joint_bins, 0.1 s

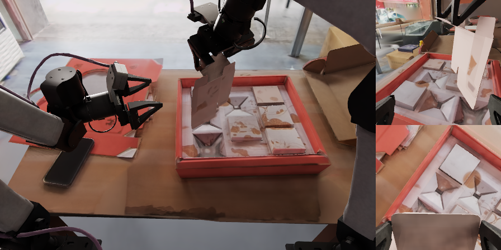R joints 37 109 119 -75 0 -1, 350 -46 266, 34 26 -91, 62 -79 1, 80. L joints -13 89 25 63 54 4, 308 100 200, 39 -92 -1, -92 -39 -4, 86. Camera -152 -14 579, 69 4 -73, 3 -100 -3

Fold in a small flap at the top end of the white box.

128 128 128 128 127 128 215 128 128 128 129 127 128 246
